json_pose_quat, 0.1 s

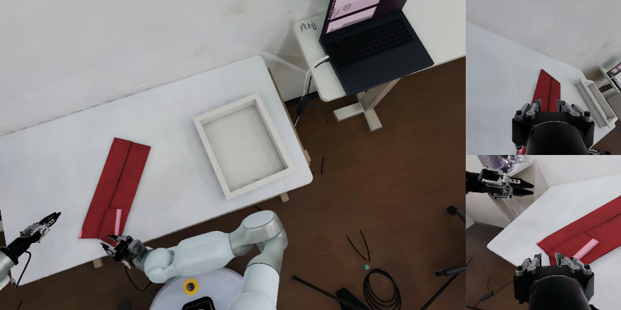R 387 174 57, 55 66 -52, 56 -75 -36, 32. L 510 281 159, 54 -69 -48, -33 -70 63, 35. Camera 167 -247 1382, 26 -8 -96, -34 -94 -1
{"right": {"position": [0.387, 0.174, 0.057], "rotation": [0.299, -0.850, -0.193, -0.389], "gripper": 0.032}, "left": {"position": [0.510, 0.281, 0.159], "rotation": [0.384, 0.860, -0.042, 0.333], "gripper": 0.035}}

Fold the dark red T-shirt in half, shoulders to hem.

{"right": {"position": [0.387, 0.176, 0.058], "rotation": [0.300, -0.849, -0.193, -0.390]}, "left": {"position": [0.510, 0.280, 0.159], "rotation": [0.385, 0.859, -0.043, 0.333], "gripper": 0.036}}
